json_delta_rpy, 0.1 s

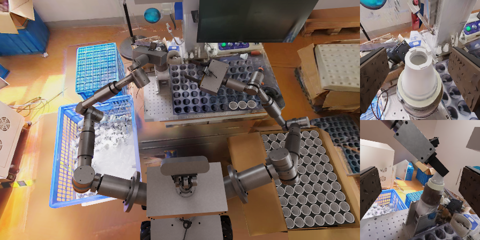R 483 -64 344, 49 87 -1, 85 -47 24, 74. L 658 90 309, 81 -30 -51, -36 -93 -1, 57. Camera -184 14 1114, 46 -1 -89, -6 -100 -2

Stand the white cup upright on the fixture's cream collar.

{"left": {"position": {"x": -3.1, "y": 1.3, "z": 3.8}, "grip": 0.77}}
